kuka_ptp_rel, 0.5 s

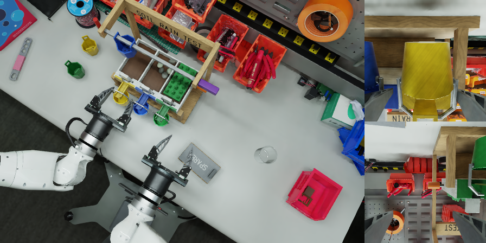R joints 21 -72 -48 -120 -79 44 87, 545 -65 143, 99 -4 -16, 4 100 0, 70. L joints -12 -49 56 -109 94 47 -62, 602 184 96, 100 -3 -6, 3 100 1, 70. Camera 488 -102 921, 16 8 -98, 47 -88 0

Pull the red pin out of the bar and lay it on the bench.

R: GRIP(69.1)
L: PTP_REL {A1 -3.31, A2 15.88, A3 -3.79, A4 -13.20, A5 -7.98, A6 0.51, A7 11.26}
L: GRIP(63.4)
